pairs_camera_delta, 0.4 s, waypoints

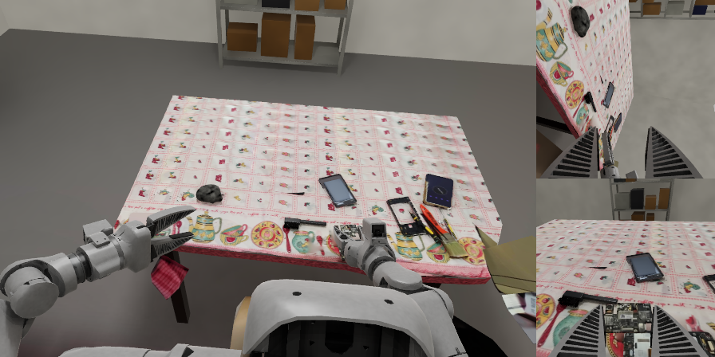R 222 146 1144, -14 -24 96, 99 -3 14, 61. L -182 101 929, 67 -25 70, 14 -88 -45, 60. Camera 988, 4 -71 -70

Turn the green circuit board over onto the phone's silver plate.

R: position x=+11 y=+23 z=+15 rotation rx=-1.5 ry=+3.5 rz=+0.2 grip=-11 | L: position x=-29 y=+10 z=-14 rotation rx=+3.3 ry=-3.9 rz=+4.5 grip=+2
